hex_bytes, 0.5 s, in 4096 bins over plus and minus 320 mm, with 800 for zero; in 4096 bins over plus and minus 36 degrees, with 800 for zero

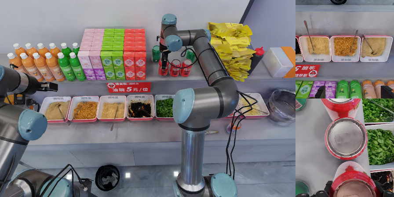R 116 810 833, 0 100 1, -9 1 -100, 66. L -434 624 477, -1 87 50, -100 1 -5, 88. Camera 1170, 1 82 57, 100 -2 0

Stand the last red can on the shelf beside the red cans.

82D7F884F800800800744800800800800800800000
